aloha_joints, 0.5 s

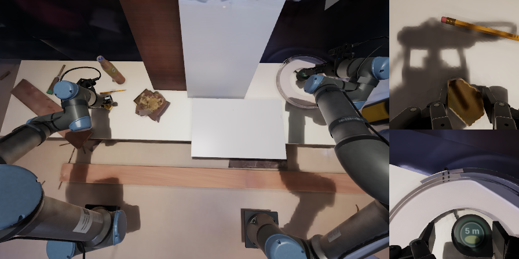R joints -105 -137 -75 -29 110 -31, 814 -666 94, 54 20 -82, 35 -94 0, 68. L joints -74 -117 -111 -30 92 -8, 616 445 14, 19 8 -98, 40 -92 0, 43. Camera 310 -87 842, 21 3 -98, 3 -100 -2
[-1.292, -2.046, -1.940, -0.520, 1.599, -0.139, 0.49, -1.832, -2.383, -1.303, -0.505, 1.915, -0.543, 0.78]

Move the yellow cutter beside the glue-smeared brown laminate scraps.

[-1.319, -1.914, -1.898, -0.698, 1.606, -0.165, 0.03, -1.832, -2.383, -1.303, -0.505, 1.915, -0.543, 0.78]
